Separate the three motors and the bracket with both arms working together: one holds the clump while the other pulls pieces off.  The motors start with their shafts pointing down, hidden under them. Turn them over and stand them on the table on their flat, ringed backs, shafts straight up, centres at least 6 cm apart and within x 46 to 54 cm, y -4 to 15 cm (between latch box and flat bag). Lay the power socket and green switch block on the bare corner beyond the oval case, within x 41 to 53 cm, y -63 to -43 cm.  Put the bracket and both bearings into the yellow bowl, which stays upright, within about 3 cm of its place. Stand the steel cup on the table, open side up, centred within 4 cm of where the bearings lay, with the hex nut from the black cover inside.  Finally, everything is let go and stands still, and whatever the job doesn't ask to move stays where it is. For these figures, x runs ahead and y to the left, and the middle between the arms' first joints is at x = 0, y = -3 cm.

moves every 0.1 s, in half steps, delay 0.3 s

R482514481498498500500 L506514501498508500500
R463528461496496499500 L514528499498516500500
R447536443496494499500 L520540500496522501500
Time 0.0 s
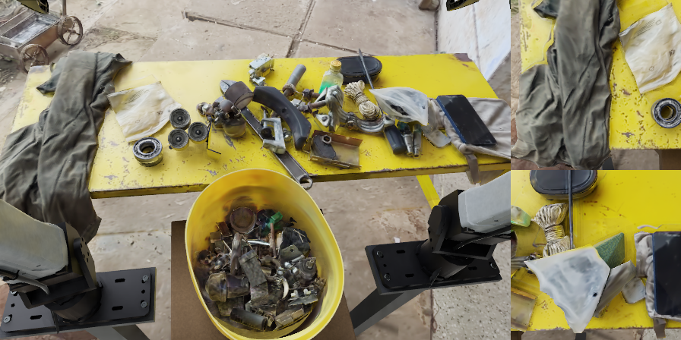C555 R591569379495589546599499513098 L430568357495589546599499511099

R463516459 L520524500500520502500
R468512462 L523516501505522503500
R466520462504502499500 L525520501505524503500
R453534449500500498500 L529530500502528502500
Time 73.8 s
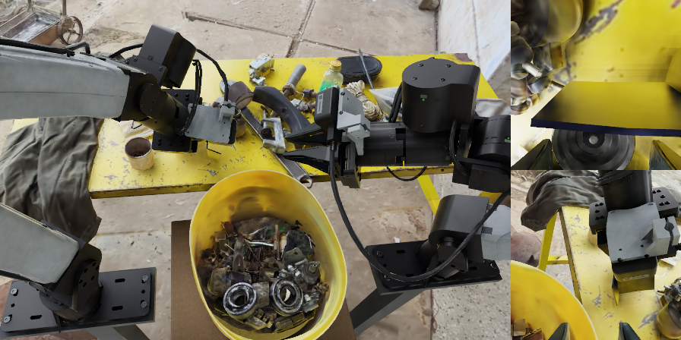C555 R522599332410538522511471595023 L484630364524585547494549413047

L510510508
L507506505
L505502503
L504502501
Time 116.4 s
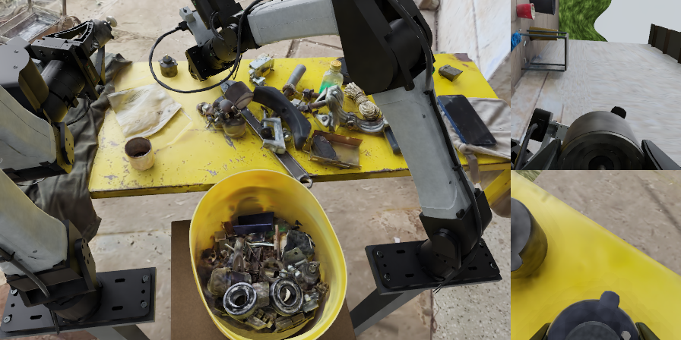C555 R480638418456576548574501567038 L443595386521493598491401495038

R502502500500500500515
R500500500500500500514
hold
R504504497
R504504497
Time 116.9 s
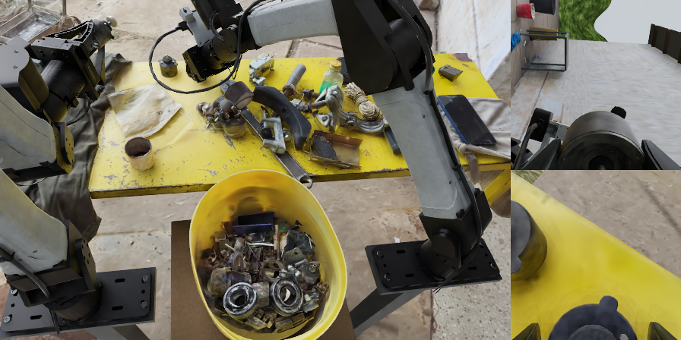C555 R480638418456576548574501567051 L443595386521493598491401495038

R511476492 L502512508489508496490
R515448485 L504526518478518490490
R523422475 L504530522473522487490
R530392467 L510536516470524484490
R530372467 L514542509467524480490
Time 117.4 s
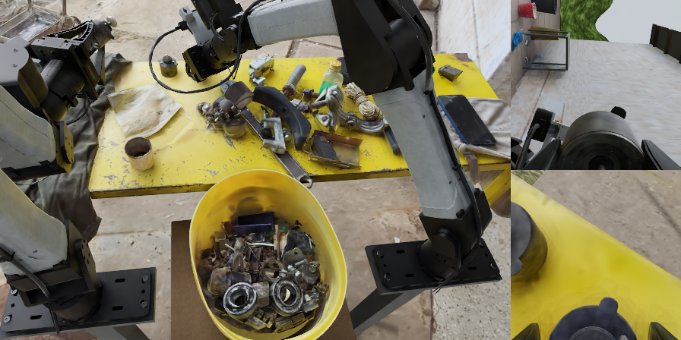C555 R480638418456576548574501567051 L443595387522495597491400497038

R520370469502502512500 L515544505462526475490
R513384467499504516500 L515542505459528472490
R496416470494508528500 L516536501459528470490
R478438472490510539500 L520534496458530466490
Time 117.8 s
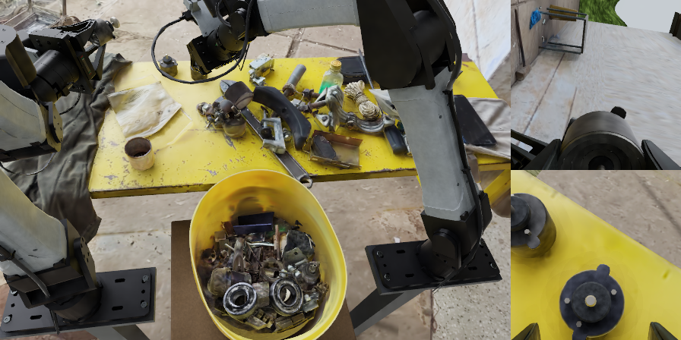C555 R484627414457577547574500567051 L443598390531504595487401509038

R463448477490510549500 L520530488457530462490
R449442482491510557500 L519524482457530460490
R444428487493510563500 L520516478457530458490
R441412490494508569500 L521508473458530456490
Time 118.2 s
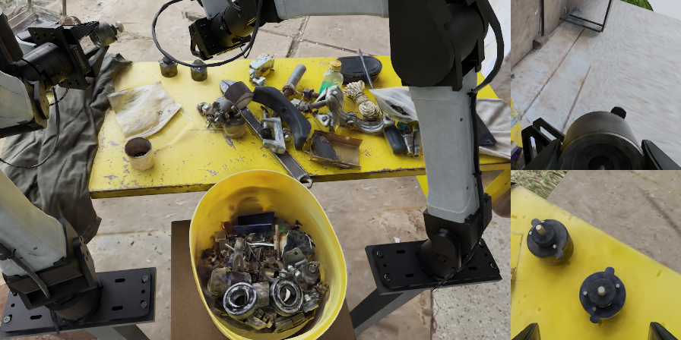C555 R484619411451573548576509564051 L443600392543514589478406525038

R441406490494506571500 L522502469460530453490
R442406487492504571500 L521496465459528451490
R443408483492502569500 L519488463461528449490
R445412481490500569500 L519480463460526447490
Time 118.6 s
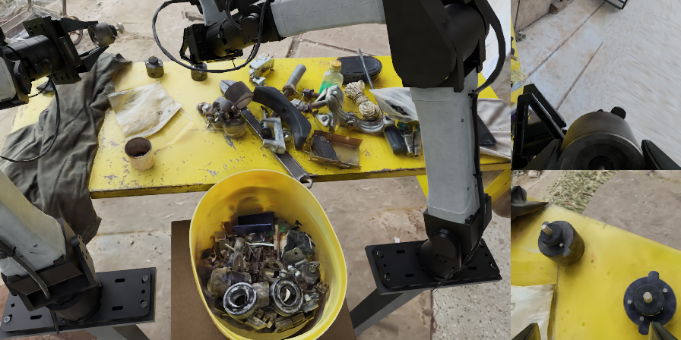C555 R479620409441566546577527558051 L443600392554520582470413540038

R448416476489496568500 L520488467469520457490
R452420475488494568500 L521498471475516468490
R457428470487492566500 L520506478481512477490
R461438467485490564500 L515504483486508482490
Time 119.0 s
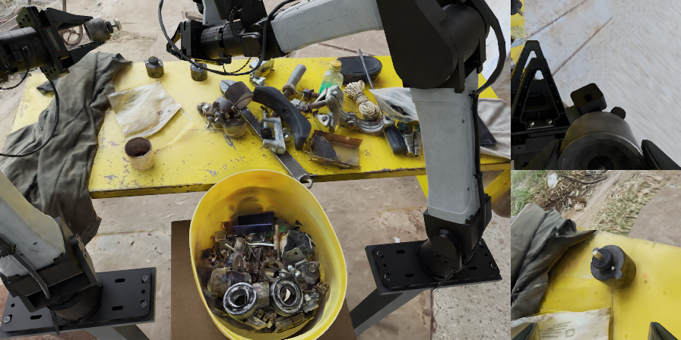C555 R472616407426549545567553552051 L443596389566519573460427556038

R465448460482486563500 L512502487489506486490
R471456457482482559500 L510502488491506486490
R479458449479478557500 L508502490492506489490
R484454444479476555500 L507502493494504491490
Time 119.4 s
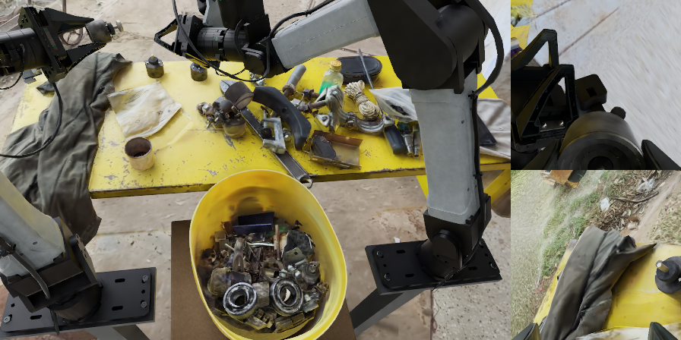C555 R467610403414530541548573548051 L444596387570518569457433561038

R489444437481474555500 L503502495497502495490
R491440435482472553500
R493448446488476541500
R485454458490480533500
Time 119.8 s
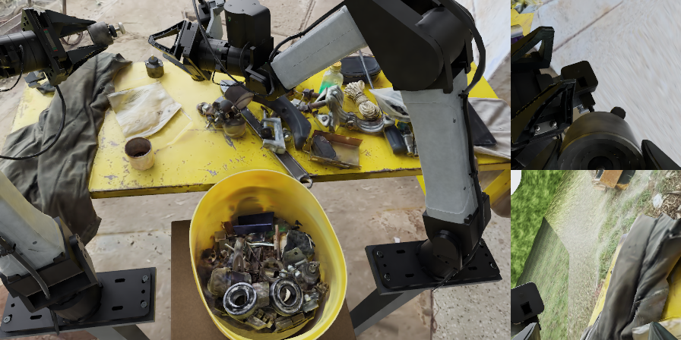C555 R465609398407514534529586542051 L445596386572517567456438564038

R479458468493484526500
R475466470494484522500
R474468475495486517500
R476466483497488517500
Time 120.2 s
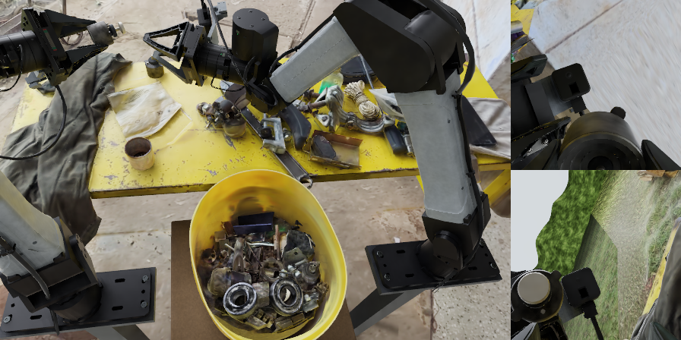C555 R463603390403497524506593536051 L445596386573517566455439565038

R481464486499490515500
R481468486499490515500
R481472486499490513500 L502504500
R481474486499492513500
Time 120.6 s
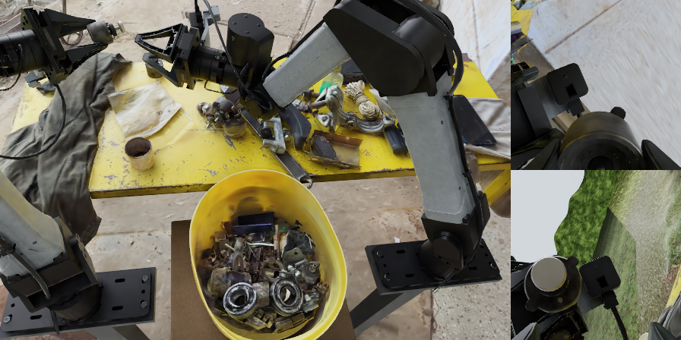C555 R460602387402492520498595532051 L445596386573516567455438564038

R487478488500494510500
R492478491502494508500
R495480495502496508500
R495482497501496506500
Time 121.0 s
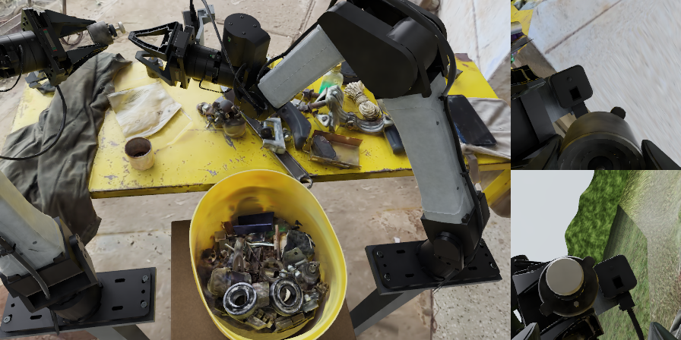C555 R458600386402489518494595531051 L445596386573516567455438564038

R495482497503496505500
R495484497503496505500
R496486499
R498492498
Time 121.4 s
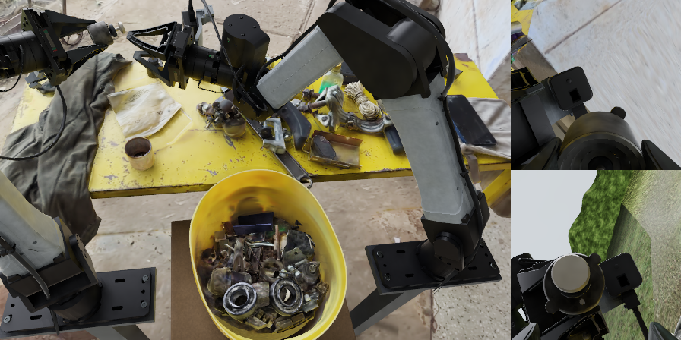C555 R458600385402487517493595530051 L445596386573516567455438564038

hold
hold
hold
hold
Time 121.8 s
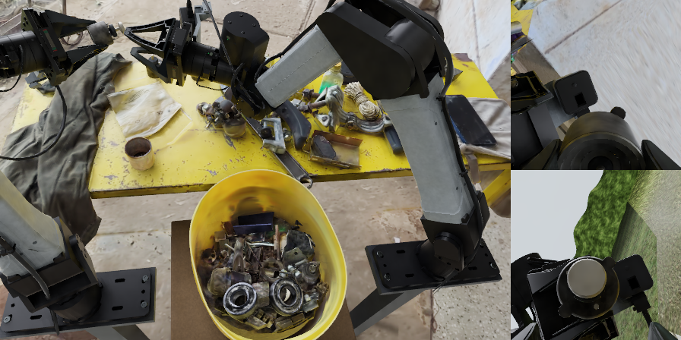C555 R457598385402485515490595531051 L445596386573516567455438564038

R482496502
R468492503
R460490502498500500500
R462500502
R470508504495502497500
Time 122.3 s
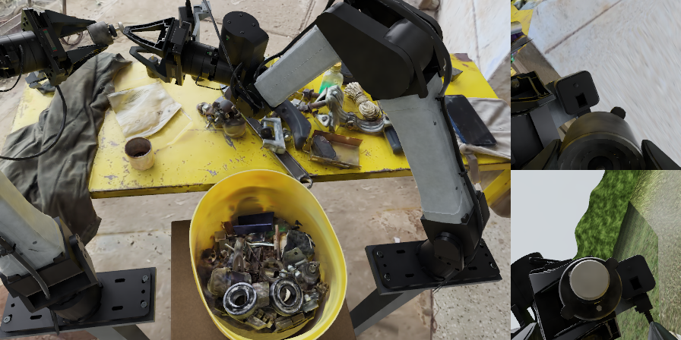C555 R456597385402484514489594532051 L445596386573516567455438564038

R477514509495502495500
R480514510495504495500
R479510506495502495500
R478506504495502497500
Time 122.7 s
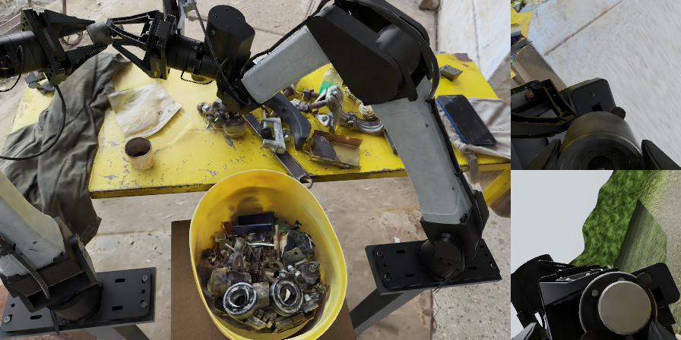C555 R451594384403481512486593533051 L445596386572517567455438564038

R476502501
R482502500
R490502500
R496504503
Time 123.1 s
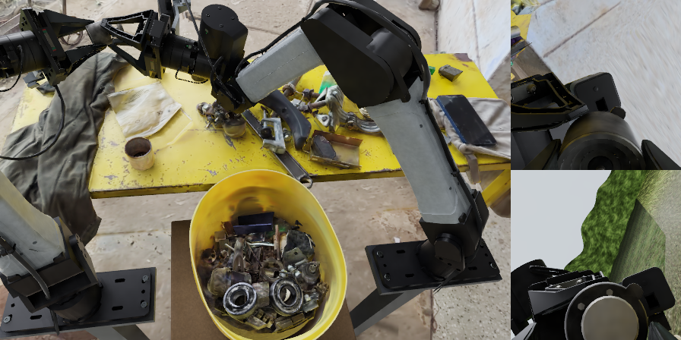C555 R448595385402482512486594532051 L444596386572517568455438564038

R496504503
R497504505
R496504503
R497504505
R498504502
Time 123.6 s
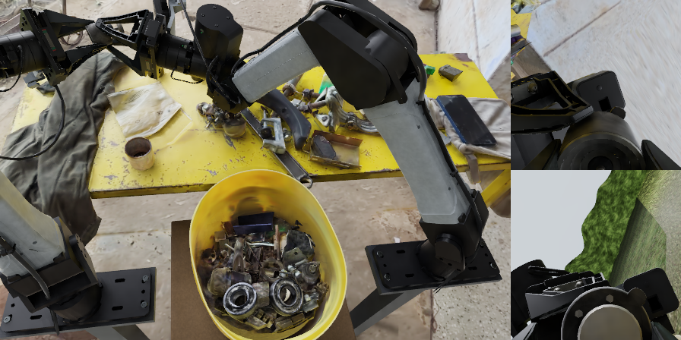C555 R446594385402482512486594532051 L444596386572517567455438564038

hold
hold
hold
R500498500500500500460
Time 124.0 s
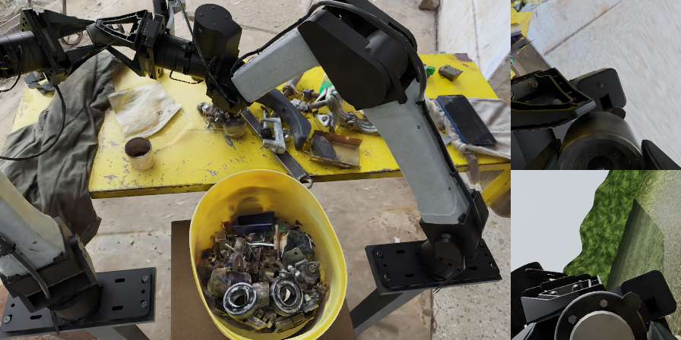C555 R446595385402483513487594531051 L445596386572517567455438564038

R500498498500500500460
R502496498502500502463
R502494498502500502463
R502494498502500502463
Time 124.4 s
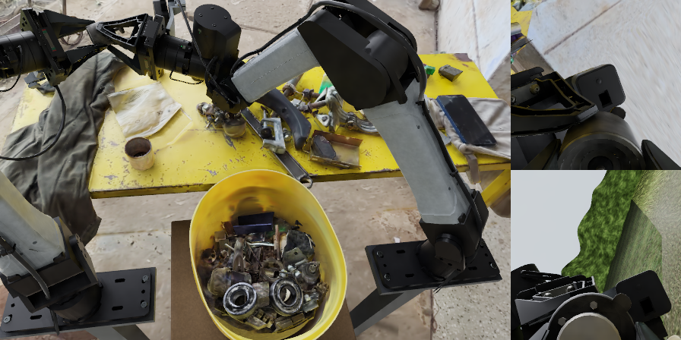C555 R446596386402484514488595530038 L445596386572516567455438564038

R502496498 L498500500498500502517
R502496498 L498500500498500502517
R502494498 L498500500498500500516
R502494500 L496496503
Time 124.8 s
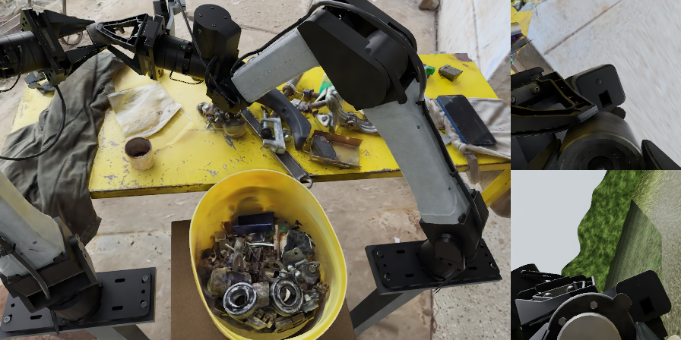C555 R446596386402484514488595530038 L445596386572516567455438564038

R502496500 L497494505
R502496500 L497494505
R502496502 L497494505
R519496510 L479494486
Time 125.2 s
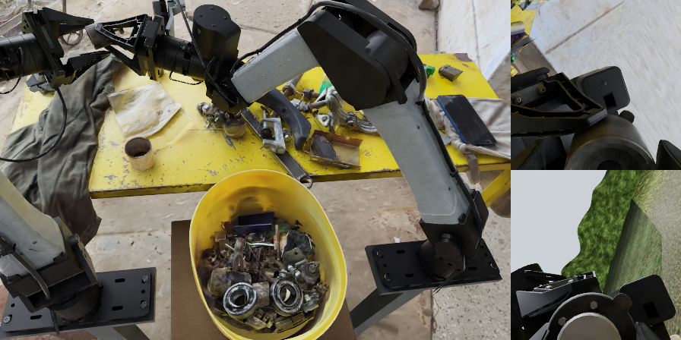C555 R446596385402484513488595530038 L445597385573517566454440566054

R537496521504500497490 L461492467
R559504531511500483490 L449490451
R576502539519502472490 L445490442
R590504549524502460490 L464492456
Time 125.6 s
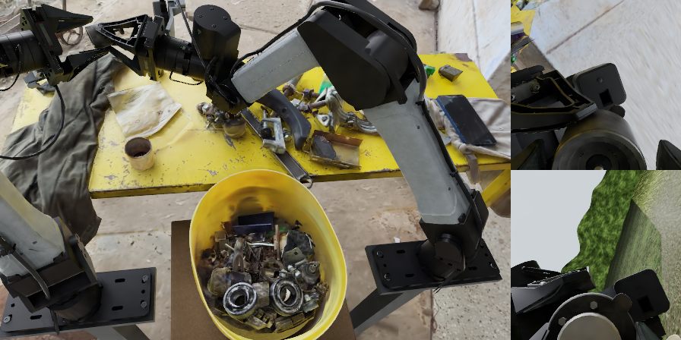C555 R446597385402484513489595530038 L444596385573517566455438565054

R587492545530502457490 L497508466497504495500
R557482521525496470490 L517516474494504491500
R554494513524494466490 L515512483494504493500
R560514514522494461490 L512510487494502493500
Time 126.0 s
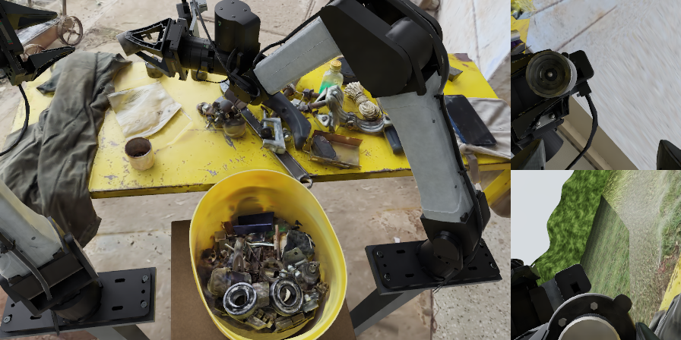C555 R457602392401499516505593536038 L433592380570518569456435562054

R551516508516494468490 L510510488494502493500
R562510516517498466490 L507508493497500495500
R573508526521498463490 L505506495
R558500514516498470490 L504504497
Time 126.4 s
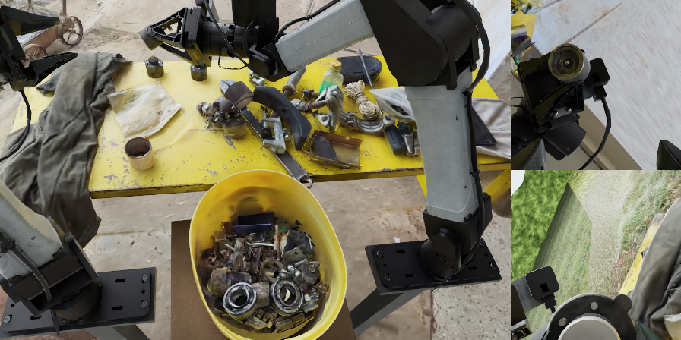C555 R465603396402514516520586546038 L435593378572518567456436563054

R565500517520498467490
R570502520521498463490 L498494502
R557496517516498470490 L498496502
R563492526520498467490 L500496500
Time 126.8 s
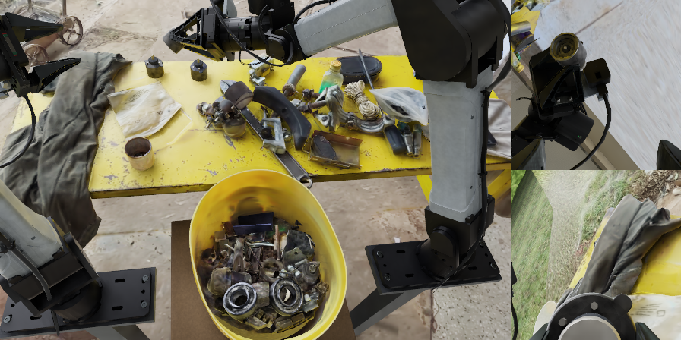C555 R475607401406529519534578553038 L436595377572518567455438565054

R570488532525500464490
R556480525521498473490
R563480528522500469490
R570484530523500465490
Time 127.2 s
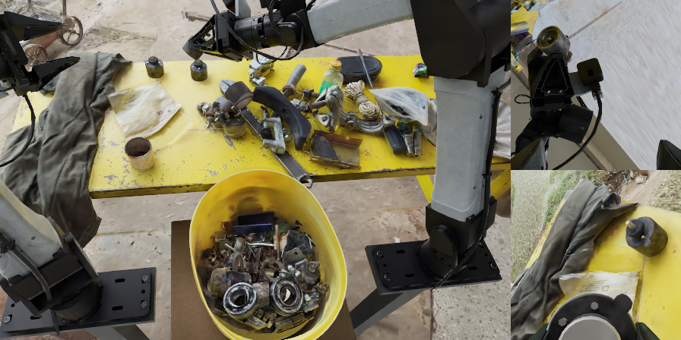C555 R483612404412544521547566558038 L435595378572517567455438564054

R556480523519500474490
R561484528522500469490
R564490532523500465490
R548506545528500457490
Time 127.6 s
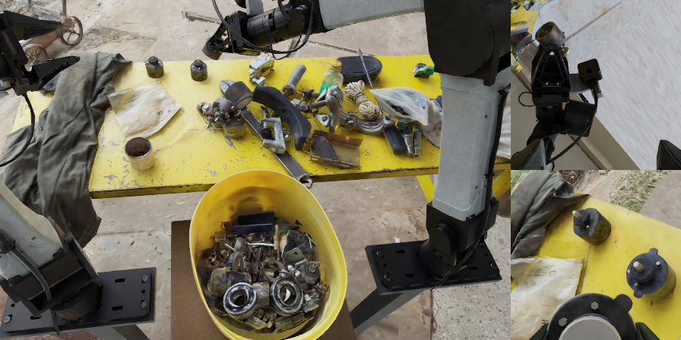C555 R491615408420554525556553563038 L435594378572517567455438564054

R534522554529502455490
R508544558526502456490
R493572553519504455490
R486584540512504459490
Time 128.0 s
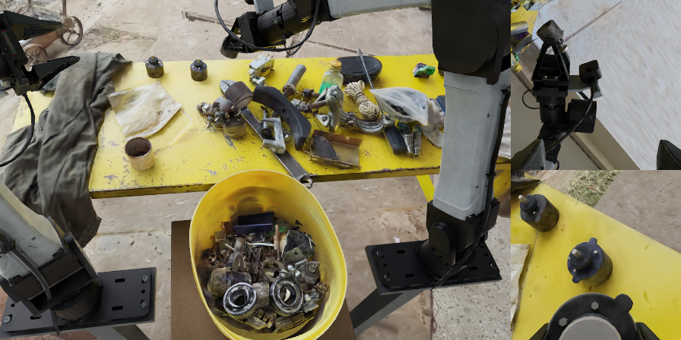C555 R500616414432565533565532569038 L435594378572517567455438564054

R490560519506502470490
R499542513504502481490
R503528514504502489490
R501528516503502493490
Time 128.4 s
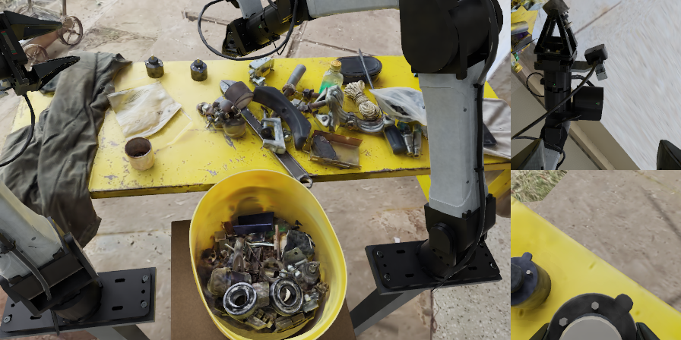C555 R498626422446573542570510571038 L435594378572517567455438564054

R497530515
R495526513502502498490
R492518512
R490512512
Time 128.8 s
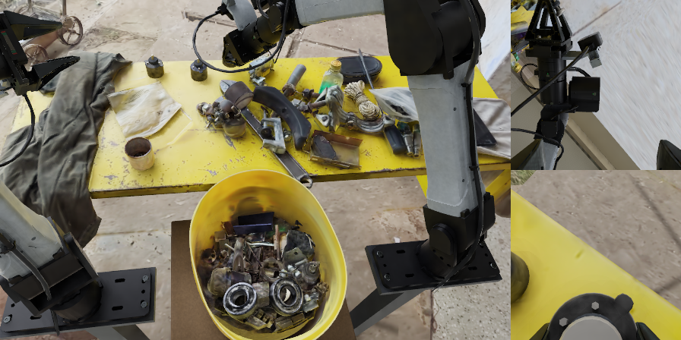C555 R499631423452576544570504571038 L435594378572517567455438564054

R488512511504500501490
R489516508
R489516508
R493512506
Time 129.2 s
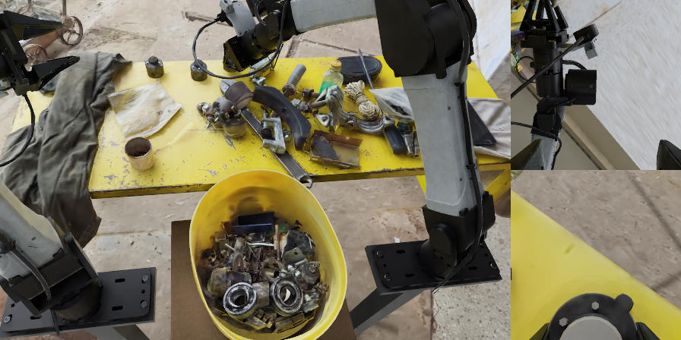C555 R499636424454577545571502570038 L435594378572517567455438564054

R495508503
R495504503
R494504501
R494504501
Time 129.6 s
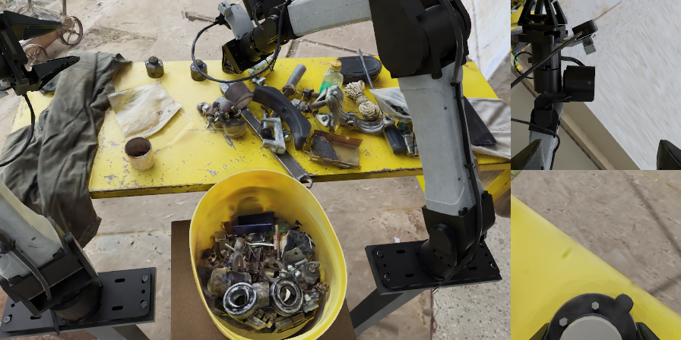C555 R498637425454576546571501571038 L435594378572517567455438564054

R494504501
R496502501
R498504498
R500504498
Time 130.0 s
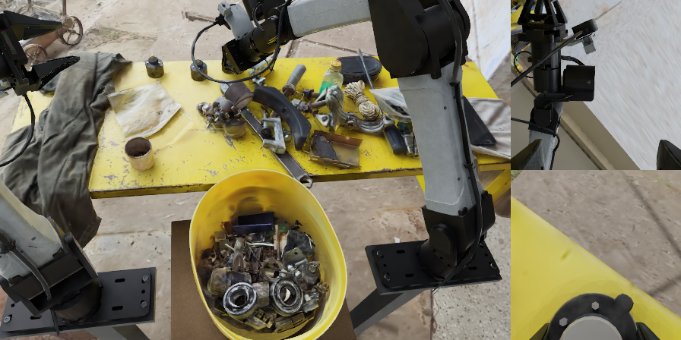C555 R498638425454576546571500571038 L435594378572517567455438564054

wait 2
R500502498
R499502496
hold
R500502498
R499502496
R500502498498500498515
R502504498498500498515
R502502498498500498514
R503506495
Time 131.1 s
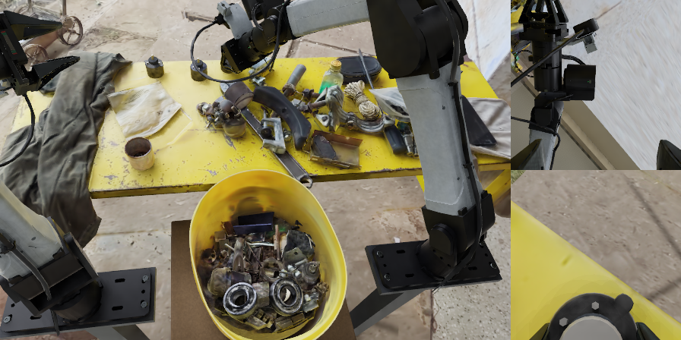C555 R497638426453575546571501571038 L435594378572517567455438564054

R505506495
R505506497
R509480492 L506516517490504510500
R514456489 L514530536478508523500
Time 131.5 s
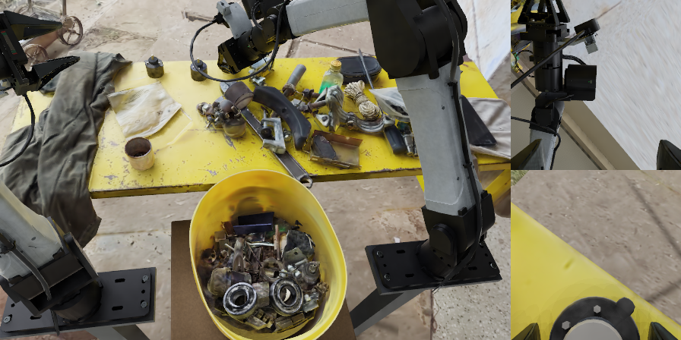C555 R497637426453575546571501571051 L435594378572517567455438564054

R521428481 L516540550472510532500
R528398476 L511552553469510537500
R526394478507500503500 L501552536474504532500
R531392473507500503500 L499554533474504532500
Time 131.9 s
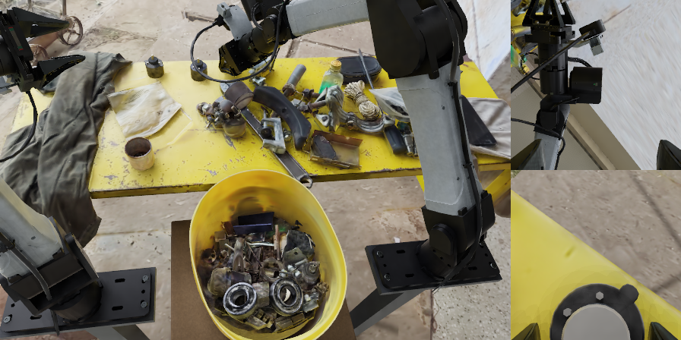C555 R498638424454578544571502571051 L438595380573523564460439568054

R540406467 L499554533474504534500
R543424462 L499548535476506534500
R547432449 L501548533477506535500
R549436439 L498548531477506537500
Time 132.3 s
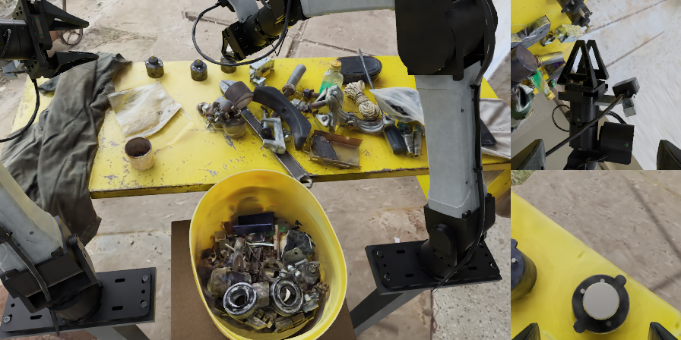C555 R500626422453576545571501571051 L441599385572539557470442576054

R549444439 L498546529479506535500
R551442438 L498546529479506537500
R550442436 L497548527479506539500
R548448437 L495544526479506539500
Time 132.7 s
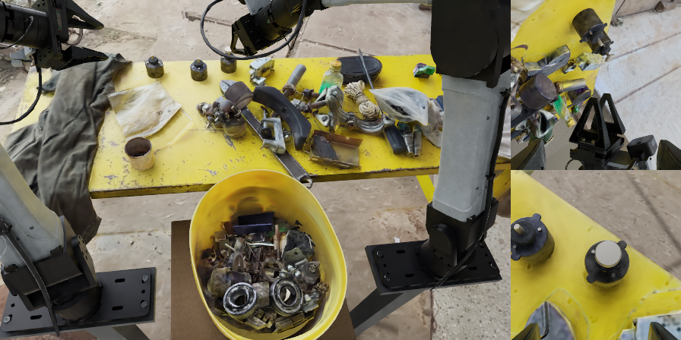C555 R505618415454577544571502571051 L443603391568554550482447583054

R534458458 L496546529480508543500
R518472480 L496548531477508548500
R512488489 L499548533478510553500
R511494492 L500548531477510556500
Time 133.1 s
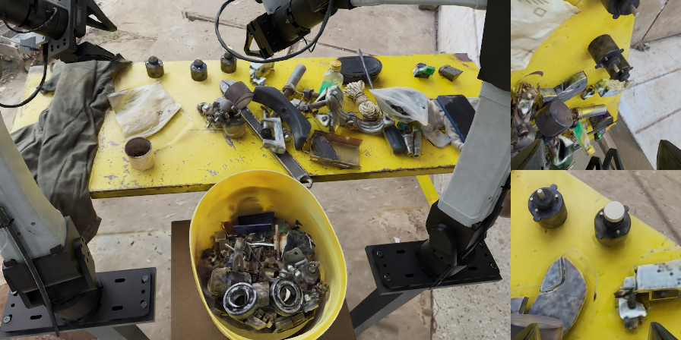C555 R512610404454577544571502571051 L446607395559569541495452588054

R511494492 L497546527479510557500
R511492492 L493546526480510559500
R509488494 L493544524482510559500
R506484499 L491542524482510561500
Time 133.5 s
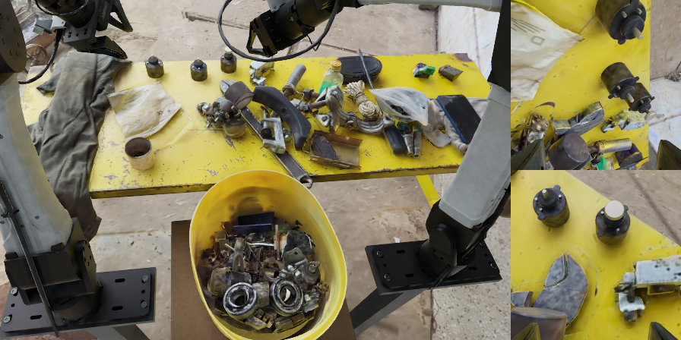C555 R513609403454577545571502571051 L450611400547582533509458590054

R502486502 L492538522486510562500
R502494502 L492536522489510564500
L492532522491510563500
L493528526491510565500
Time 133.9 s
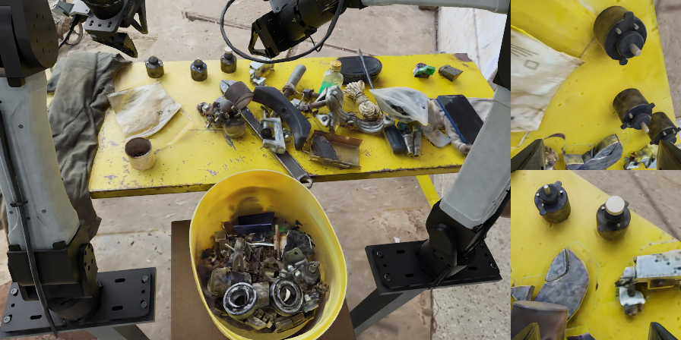C555 R514608402453576545571502571051 L455614406526594524527469591054

L493524526495510564500
L495522524497510566500
L494520522499510566500
L493518524501510565500
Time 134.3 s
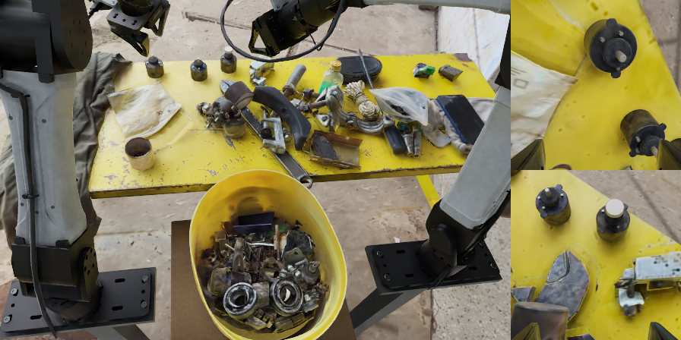C555 R514607402453576545571502571051 L460617410503598521541480589054

L484516520502504551500
L471522516500500539500
L462524516500498531500
L463528518501498526500
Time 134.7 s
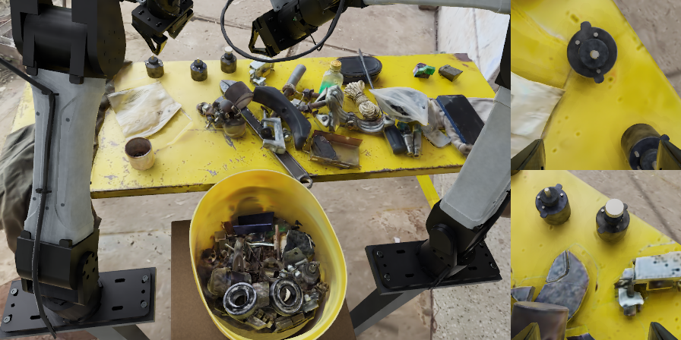C555 R514607402453576545571501571051 L465619412481596522552490585054

L467530519501498522500
L471532518500500520500
L471538518500500520500
L473540518498502521500
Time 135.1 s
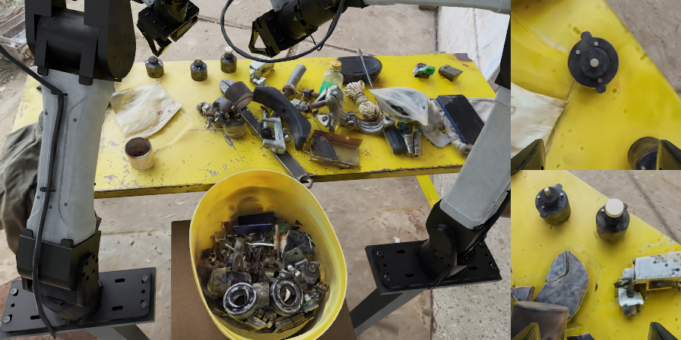C555 R514607402453576545570501571051 L464620413473593523553495584054

L472538514498500519500
L474532512497500517500
L475526509497500517500
L477522509497500517500
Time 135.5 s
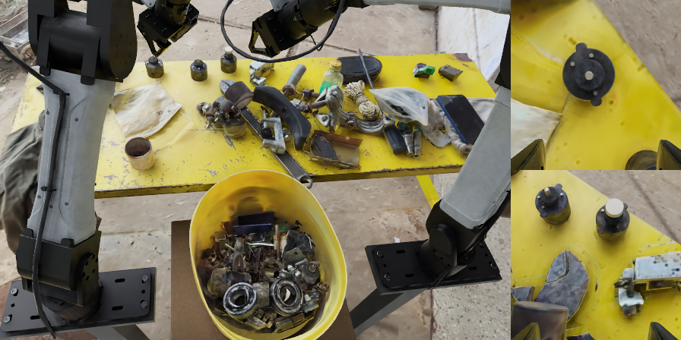C555 R514607402453576545570501571051 L463622415470592524553495584054

L477524507497500517500
L477522509497500515500
L481518508499500513500
L487508505500500508500
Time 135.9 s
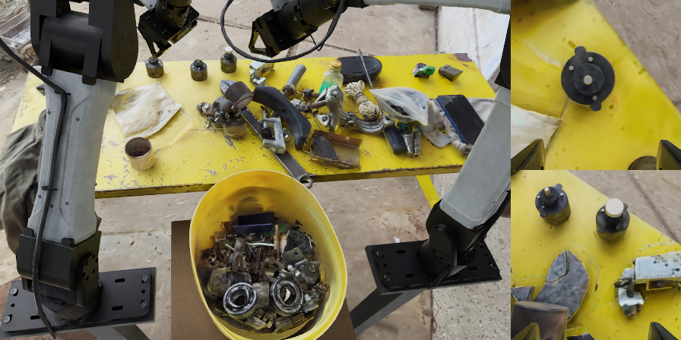C555 R514607402453576545570501571051 L463623415469592524554496584054

L493496506
L495492505
L498494502
L500494502
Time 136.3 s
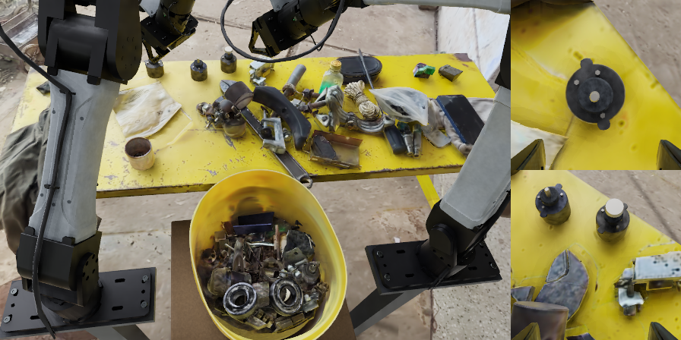C555 R514607402453576545570501571051 L461627416464591522554500584054

L500496502
L500496502
L500496502
L500496502
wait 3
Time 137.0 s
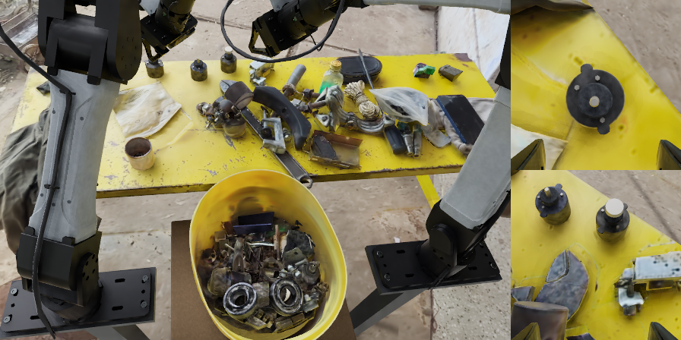C555 R514607402453576545570501571051 L460626416463590523554501584054

hold
L492520502
L485536505
L480550504
L485542499
L490538502
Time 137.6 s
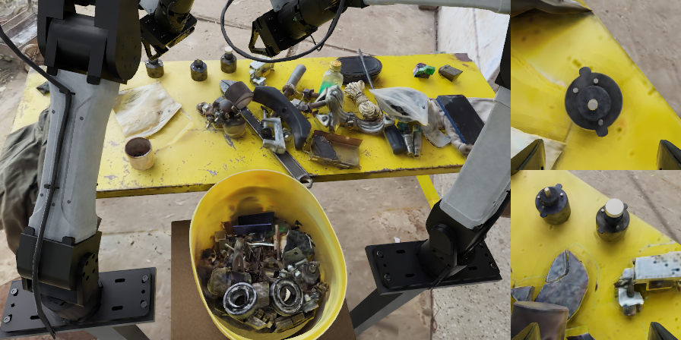C555 R514607402453576545570501571051 L460626416463590524554500584054

L496538503
L496540501
L493542497
L495544495494502499500
